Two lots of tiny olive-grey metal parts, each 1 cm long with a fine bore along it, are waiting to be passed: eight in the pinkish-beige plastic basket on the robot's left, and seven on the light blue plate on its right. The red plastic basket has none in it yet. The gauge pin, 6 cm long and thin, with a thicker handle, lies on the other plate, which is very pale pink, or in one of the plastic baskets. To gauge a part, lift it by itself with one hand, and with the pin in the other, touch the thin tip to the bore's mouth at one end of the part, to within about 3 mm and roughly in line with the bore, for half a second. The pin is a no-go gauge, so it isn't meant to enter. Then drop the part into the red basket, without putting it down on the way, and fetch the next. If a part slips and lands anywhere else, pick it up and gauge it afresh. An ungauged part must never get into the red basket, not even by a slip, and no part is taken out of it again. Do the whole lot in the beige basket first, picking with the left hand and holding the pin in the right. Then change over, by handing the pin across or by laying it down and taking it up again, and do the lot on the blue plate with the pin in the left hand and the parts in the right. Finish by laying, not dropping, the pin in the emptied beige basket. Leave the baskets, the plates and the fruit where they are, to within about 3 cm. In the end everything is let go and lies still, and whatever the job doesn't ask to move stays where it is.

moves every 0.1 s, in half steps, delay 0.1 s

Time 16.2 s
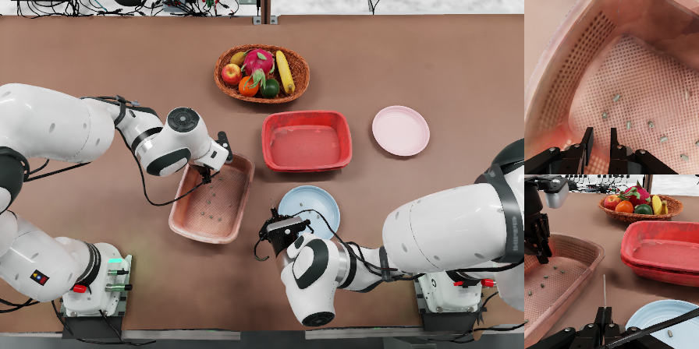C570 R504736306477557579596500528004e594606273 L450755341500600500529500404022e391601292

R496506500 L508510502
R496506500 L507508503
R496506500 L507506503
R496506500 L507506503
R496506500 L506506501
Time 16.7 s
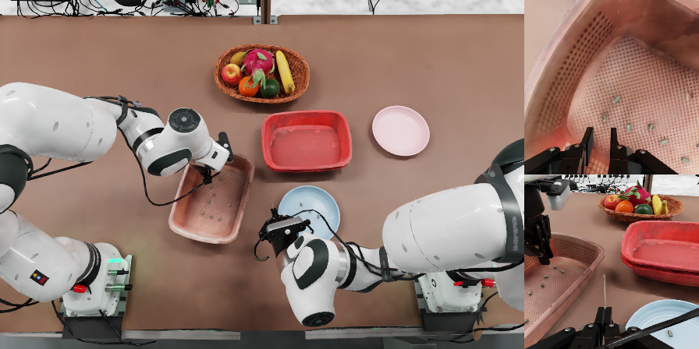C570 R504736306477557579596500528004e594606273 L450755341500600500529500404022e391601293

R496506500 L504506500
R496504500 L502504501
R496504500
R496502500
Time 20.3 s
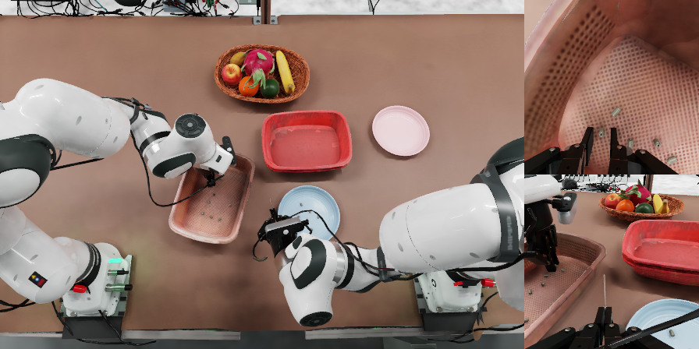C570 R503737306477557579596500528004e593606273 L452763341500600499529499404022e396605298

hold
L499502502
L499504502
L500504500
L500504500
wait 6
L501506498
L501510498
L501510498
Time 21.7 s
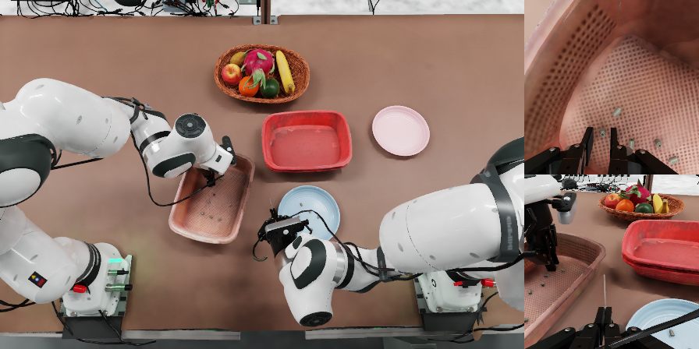C570 R503737306477557579596500528004e593606273 L452763342500600500529500404022e396605299

L501510498
L501510498
L501510498
L501510498
L501510498
L501510498
L501510498
L501506498
L501502498
L501502498500502500478
L501502498500502500478
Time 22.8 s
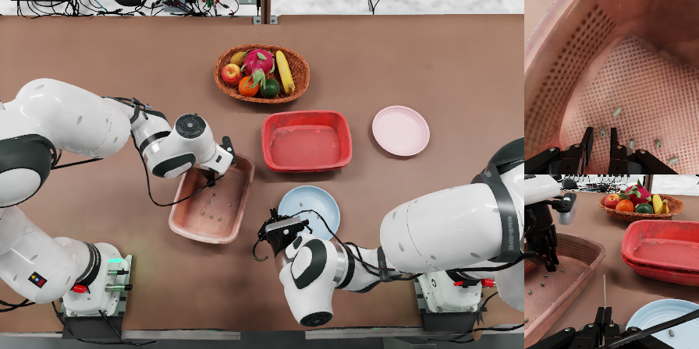C570 R503737306477557579596500528004e594606273 L452763342499600500529500404022e396605298

L501502498500500500478
L495502502500500500493
L494502504500500500495
L494502504500500500495
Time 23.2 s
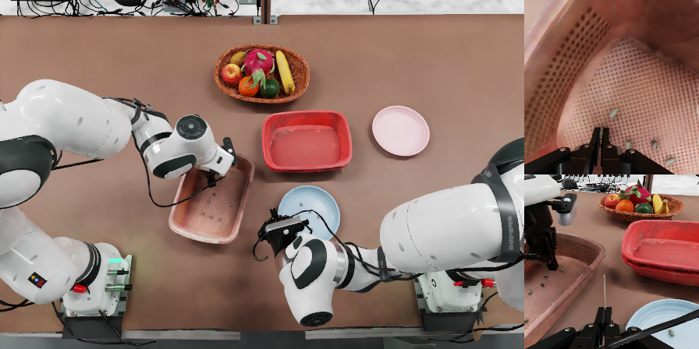C570 R503737306477557579596500528004e594606273 L453763341500600500528500404006e396605298

L494502504500500500495
L494502504
L494502504
L494502504
L494502504
L495460502496500498495
L495416502491500496495
L501376498481500493495
L503342490474504494495
L519340476470504492495
L536354458469506491495
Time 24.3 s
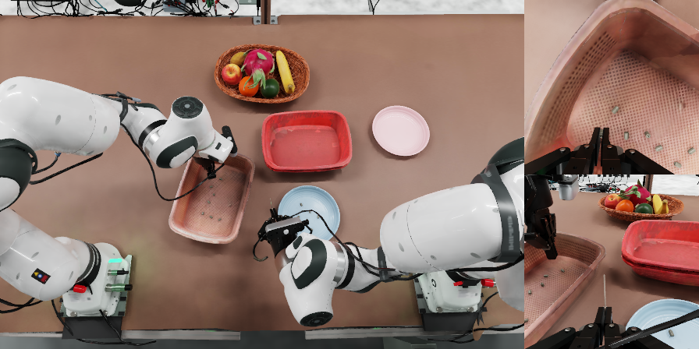C570 R503737306477557579596500528004e594606273 L454751343503600491531490405006e391602294

L556388445471506490495
L566420438471506490495
L574442436472506489495
L576450435472508489495
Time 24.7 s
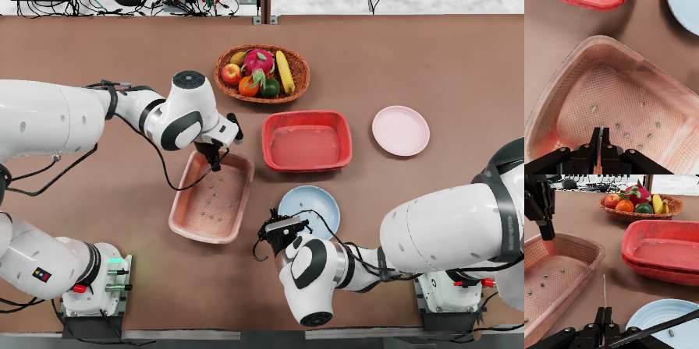C570 R503737306477557579596500528004e594606273 L461736338506598479531479407006e388599287

L582454437472508489495
L586456437472508489495
L589458436470506488495
L591458437469506490495
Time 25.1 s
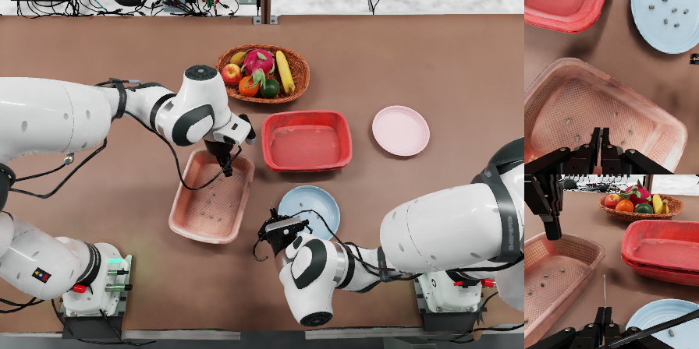C570 R503737306477557579596500528004e594606273 L472731332509595470530469410006e390600288

L589456436469506490495
L591452437469506490495
L591450435469504490495
L589450436471504490495
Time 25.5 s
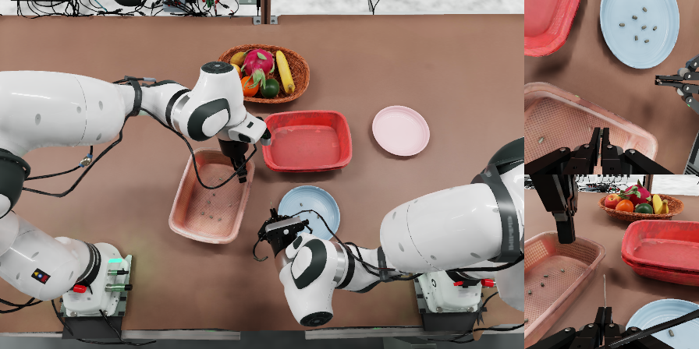C570 R503737306477557579596500528004e594606273 L483728326512591460527459413006e393602292

L570458447476502490495
L563460448478502491495
L553464450479502492495
L550462451478502494495
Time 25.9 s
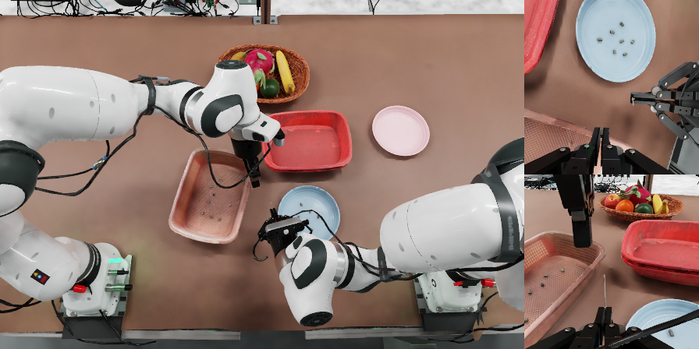C570 R503737306477557579596500528004e594606273 L492725322514587453526451417006e396604296

L546462451480502495495
L538464458483502494495
L531472459485502495495
L525478459487502494495
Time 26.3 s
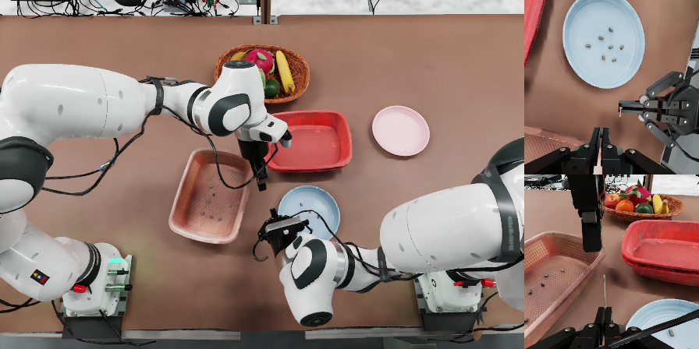C570 R503737306477557579596500528004e594606273 L496724319515585449525447419006e398606298

L521482457489502495495
L521482457489502495495
L523484458491502496495
L523484462492502494495
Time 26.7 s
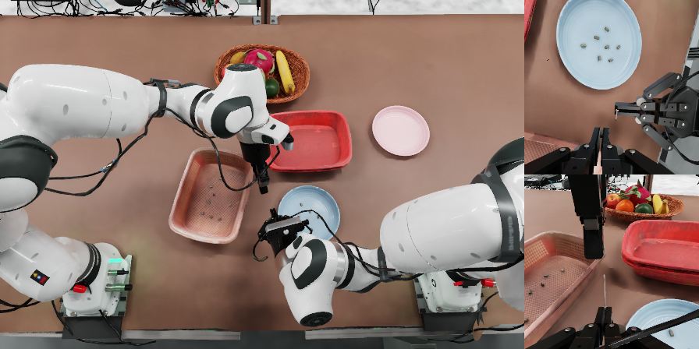C570 R503737306477557579596500528004e594606273 L497725317514584448525446420006e399607299

L521482466492500494495
L520480472494500495495
L519476474494500495495
L519476476495500493495
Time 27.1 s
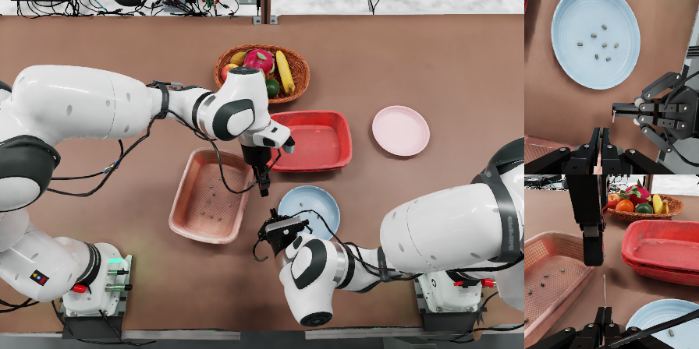C570 R503737306477557579596500528004e594606273 L497726316514584447525445420006e400607299

L519474476495500493495
L519474476495500493495
L514478480496500494495
L508482488
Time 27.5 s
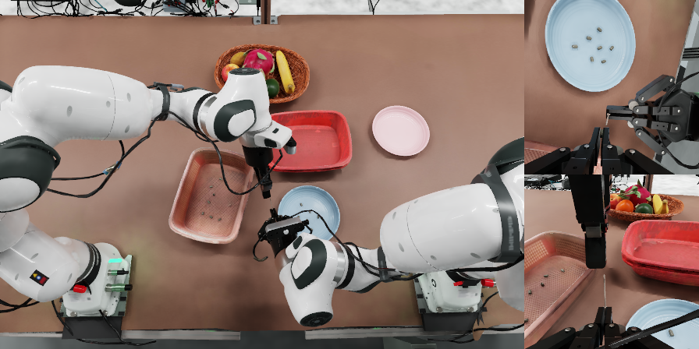C570 R503737306477557579596500528004e594606273 L499725314515583446525444421006e400607299

L500486496
L494490499
L490492502
L491496500
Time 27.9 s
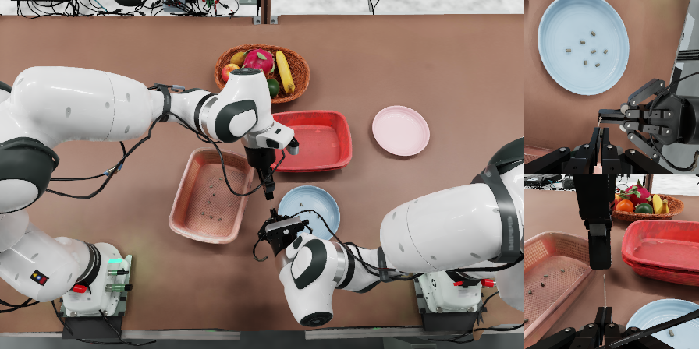C570 R503737306477557579596500528004e594606273 L501724313517582445524443422006e400607298

L490498497
L491502496
L492502494
L493502497
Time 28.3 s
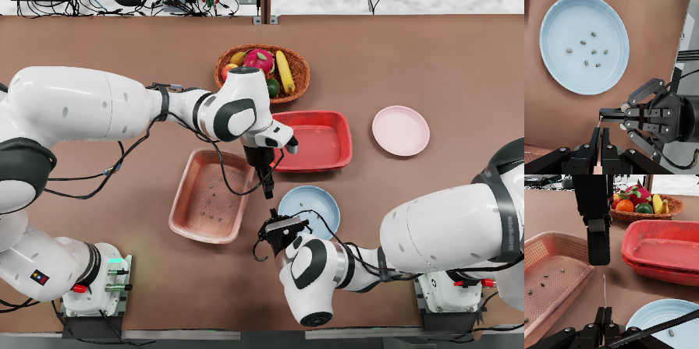C570 R503737306477557579596500528004e594606273 L500723313517582446524443421006e399606298

L496500498
hold
hold
hold
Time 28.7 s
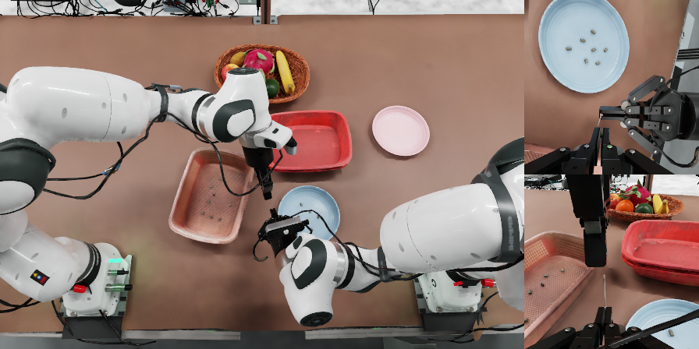C570 R503737306477557579596500528004e594606273 L500723313517582445523443421006e399606298

L501504503
L502510505
L502510505
L503514504
L504514500
L505516498
L507516499
L509516500
L511516501
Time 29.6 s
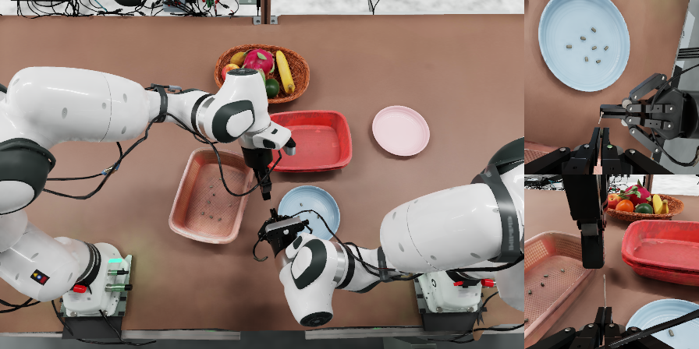C570 R503737306477557579596500528004e594606273 L499724312516582445524443421006e399606298

L511516501
L511516501
L513516502
L513516502
L514514503
L514514503
L514514503
L513514502
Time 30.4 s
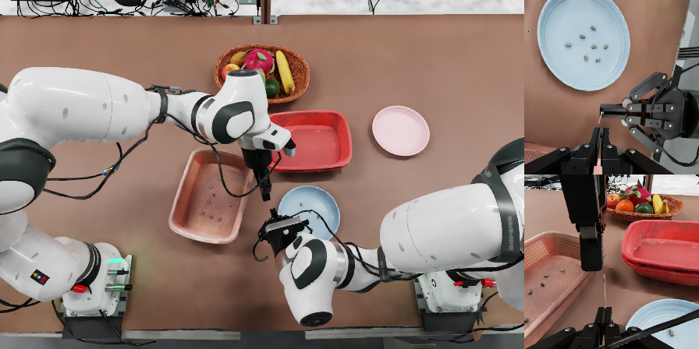C570 R503737306477557579596500528004e594606273 L499725312516582445523443421006e399606298

L511510501
L508506502
L505500503
L505496504
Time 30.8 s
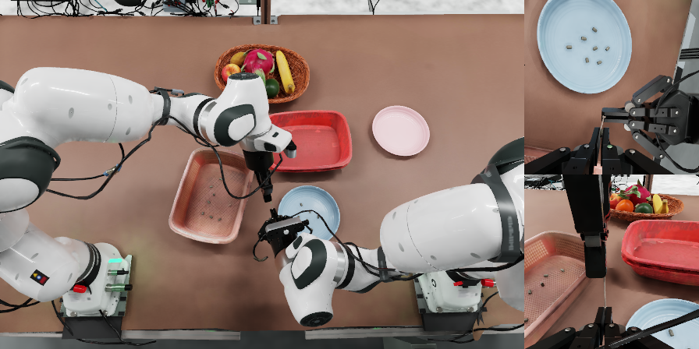C570 R503737305477557579596500528004e594606273 L500727312517582445524443422006e400607299

L503496504
hold
hold
hold
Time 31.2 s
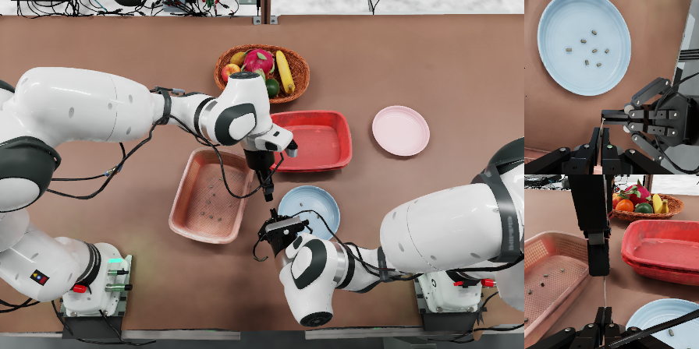C570 R503737305477557579596500528004e594606273 L501726312517582445523443421006e400607299

hold
L498504499
L498506499
L498506499
L498506499
L498504499
L498504499
L498504499
L498504499
L498504499
L498504499
L498504499
L498504499
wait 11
L497492507
L495480515
L491480542
L489480568
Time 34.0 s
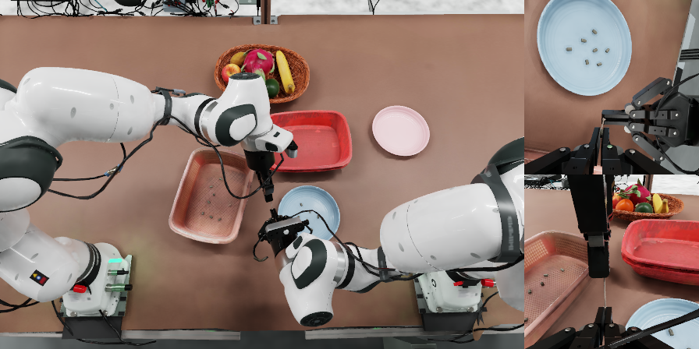C570 R503737306477558579596500528004e594606273 L500727312517582445524443421006e401607299

L491488587
R504502497 L496498596
R504502497 L506506597499504502495
R504502497 L518512596503506504495
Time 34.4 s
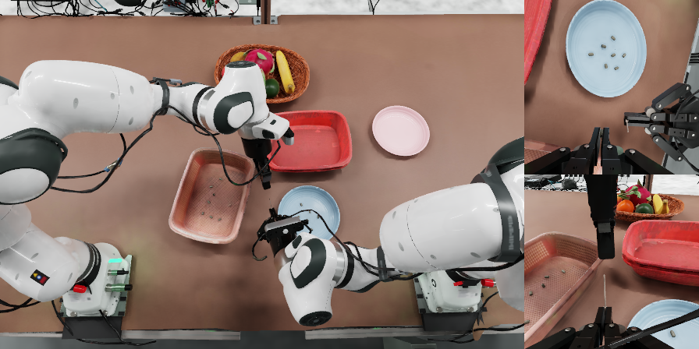C570 R503736306477557579596500528004e594606273 L499728323518583448525445420006e401609303

R504502497 L533510592510506507495
R505502498 L544506588516504508495
R504502500 L553502583520500510495
R504502500 L560500583522498510495
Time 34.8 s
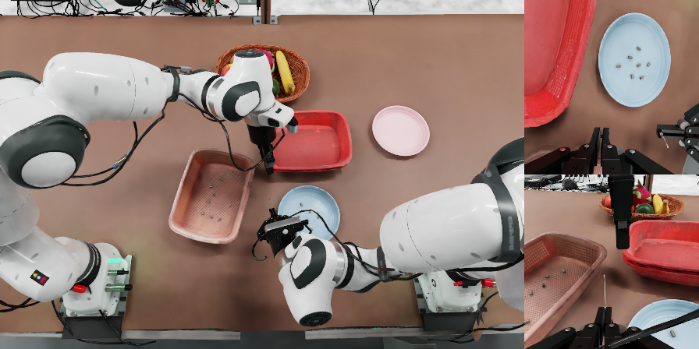C570 R503736306477557579596500528004e594606273 L502733337515587453523451416006e405616309

R504502500 L562504583525496512495
L563510586528496511495
L558522586531496510495
L553534583531494510495
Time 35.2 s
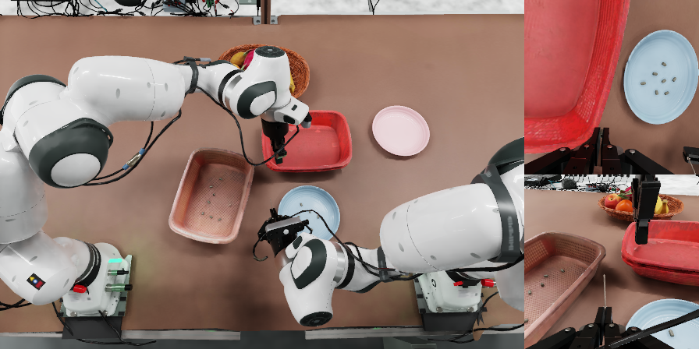C570 R503737306477557579596500528004e594606273 L509737347510593465524463410006e412622311

L543544576529494510495
L535550570529494510495
L527544560525494508495
L521536553522492506495
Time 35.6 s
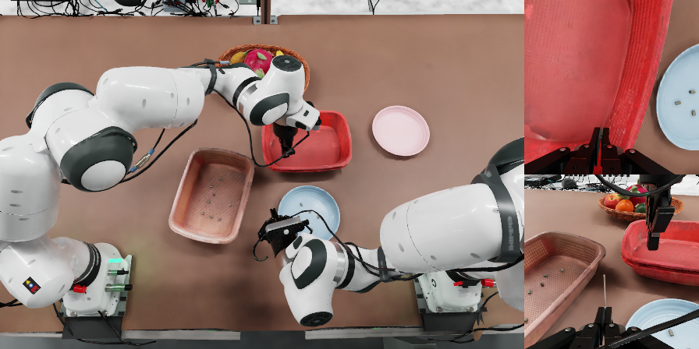C570 R503737306477557579596500528004e594606273 L515747355505598479524478406006e419628312

L516512541513492504495
L510492534510492503495
L507478528505492503516
L505474527504492502516
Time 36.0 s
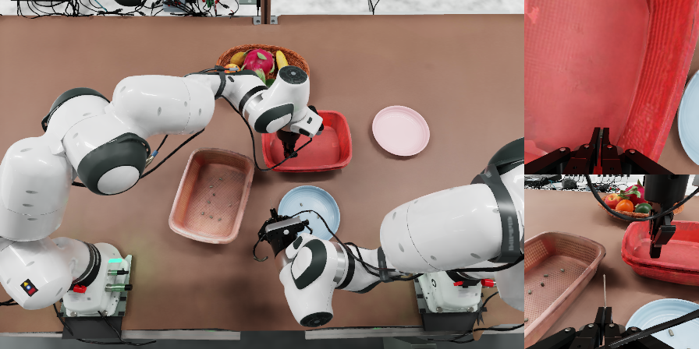C570 R503737305477557579596500528004e594606273 L517753358504599484525484404006e422632312

L502474523504492502516
L501476521504492502506
L499480515503494504500
L497484507
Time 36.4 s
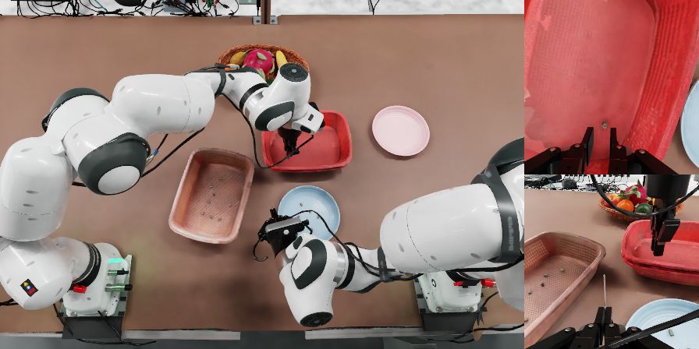C570 R503737305477557579596500528004e594606273 L518751360505599487527486405022e422633312

L495490502
L496496500
L496498498
L496500498
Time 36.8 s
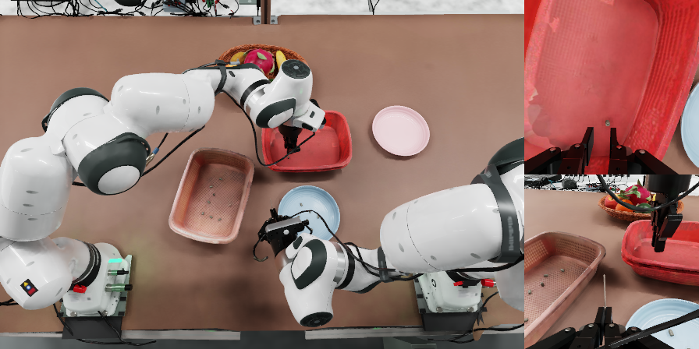C570 R503737305477557579596500528004e594606273 L518750361503599487528486405022e422633312

hold
L481464489502492501500
L465428481504484502500
L441420467505480503500
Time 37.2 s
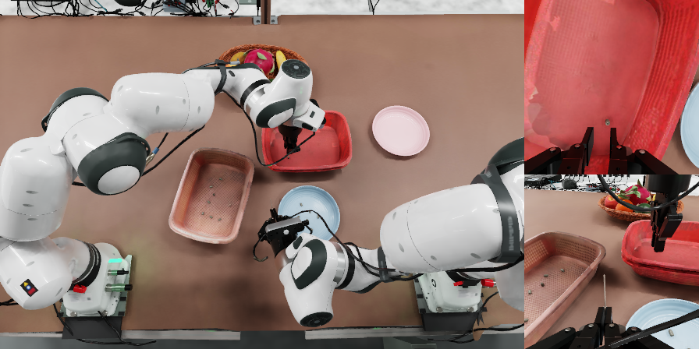C570 R503736305477557579596500528004e594606273 L517749361503599487530487406022e422631312

L420424454505478504500
L401448443505480504500
L395472438505480504500
L397488437504480500500
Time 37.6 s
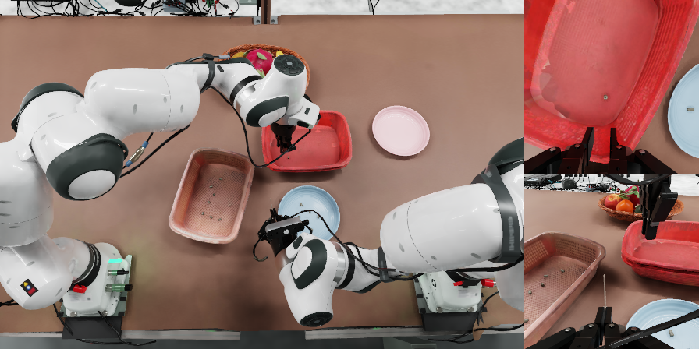C570 R503736306477557579596500528004e594606273 L509739357501599489540490409022e416621307

L399496438505480498500
L401498438505480498500
L403496439505480498500
L405492440506480496500
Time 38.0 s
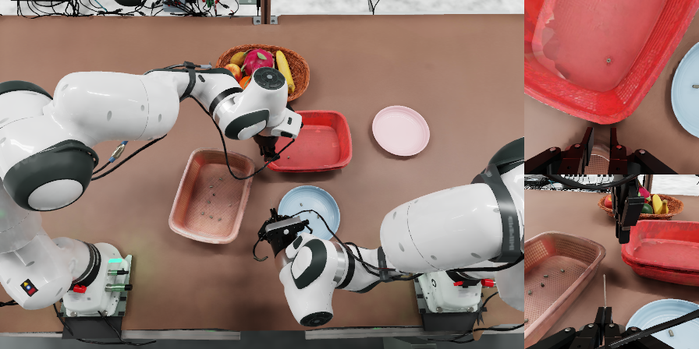C570 R503736306477557579596500528004e594606273 L496739350499600492549493413022e409612300

L405490440506480496500
L405490440506480496500
L405490440506480496500
L406490441507480495500
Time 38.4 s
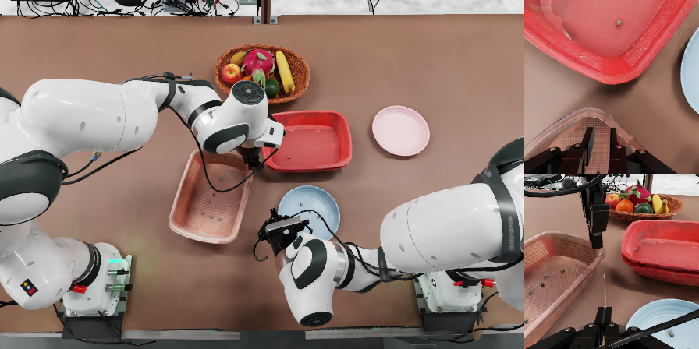C570 R503736306477557579596500528004e594606273 L484739342498600494557496418022e402606294

L406490441507480495500
L406492441507480495500
L406492441507480495500
L409504445507478495500
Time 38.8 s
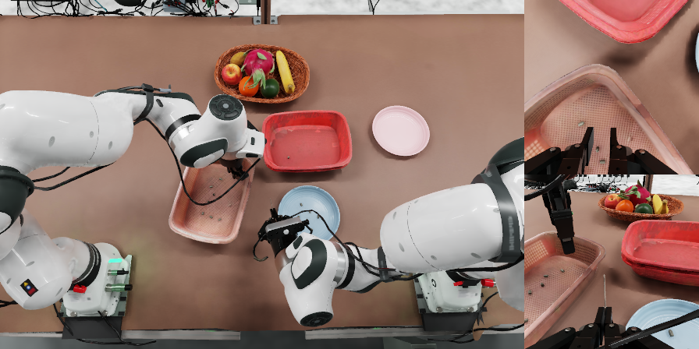C570 R503736306477557579596500528004e594606273 L472739335497600496564499423022e394601287

L413514446507476495500
L423536452507482495500
L435550460505490494500
L456542472505496494500
